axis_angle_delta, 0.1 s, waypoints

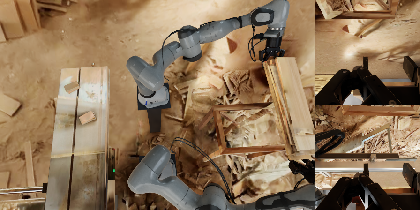R -717 -254 338, 0 70 -71, -100 0 0, 56. L -718 260 332, 0 -70 -71, 100 -1 1, 56. Camera -33 322 1355, -2 -35 -94, -100 7 0

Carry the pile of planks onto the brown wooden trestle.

right position: -0.9 0.6 -2.7; rotation: -0.70 0.24 0.67 0.4; gripper: 5.6
left position: -0.9 -1.7 -2.4; rotation: 0.56 0.58 0.59 0.9; gripper: 5.6
